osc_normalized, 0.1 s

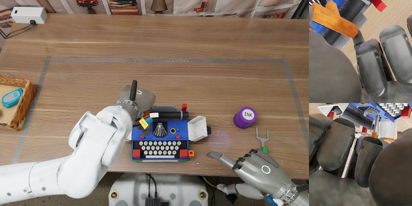R 284 -160 142, 26 47 -84, -84 -31 -44, 77, tips -75 -120 231, -71 -213 232, -30 -138 134, -6 -138 134, 8 -149 123. L 423 51 160, -9 13 -99, 100 0 -9, 57, tips -72 132 223, -73 204 224, -35 150 122, -17 156 123, 5 158 114. Camera 182 13 778, 44 1 -90, 1 -100 -1

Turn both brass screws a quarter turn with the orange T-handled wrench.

[0.000, 0.000, 0.000, 0.000, 0.000, 0.000, -0.69, 0.000, 0.000, 0.000, 0.000, 0.000, 0.000, 0.000, 0.000, 0.000, 0.000, 0.000, 0.000, 0.000, 0.000, 0.000, 0.000, 0.001, -0.004, 0.000, 0.000, 0.000, 0.08, 0.000, 0.000, 0.000, 0.000, 0.000, 0.000, 0.000, 0.000, 0.000, 0.000, 0.000, 0.000, 0.000, 0.000, 0.000]
